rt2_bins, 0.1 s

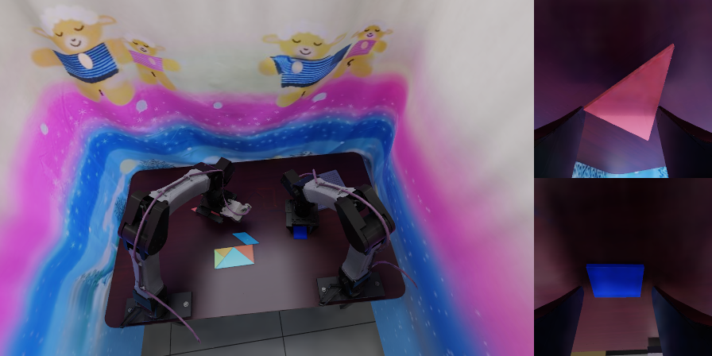R 213 -182 20, -1 -1 -100, -13 -99 1, 65. L 320 139 51, -2 1 -100, -85 52 3, 67. Camera -162 -41 1000, 53 -3 -85, -10 -100 -2

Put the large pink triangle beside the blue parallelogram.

0 128 128 128 128 128 128 63 117 123 128 129 128 135 71
